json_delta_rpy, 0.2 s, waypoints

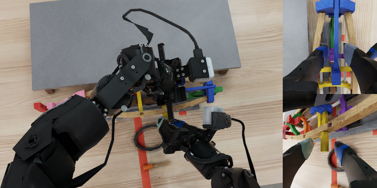R 255 -59 97, 74 47 -48, 1 -72 -69, 35. L 318 -101 119, -3 -49 -87, -100 1 3, 22. Camera 130 14 824, 26 -3 -97, -12 -99 0

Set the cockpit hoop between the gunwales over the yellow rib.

{"right": {"position": {"x": -10.2, "y": -19.1, "z": 23.5}, "rotation": {"roll": -2.3, "pitch": -1.9, "yaw": 0.9}}, "left": {"rotation": {"roll": 0.2, "pitch": 0.0, "yaw": 0.1}, "grip": 0.23}}
